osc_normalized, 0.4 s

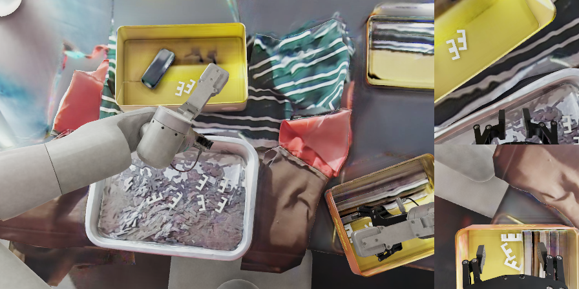R 214 -215 101, -17 37 -91, 91 41 0, 69. L 393 152 92, 26 -11 -96, -43 -91 -1, 23. Camera 186 86 1000, 21 2 -98, 8 -100 0

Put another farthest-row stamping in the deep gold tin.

[0.000, 0.000, 0.000, 0.000, 0.000, 0.000, -0.98, -0.134, -0.023, -0.050, -0.004, 0.001, -0.001, 0.36]
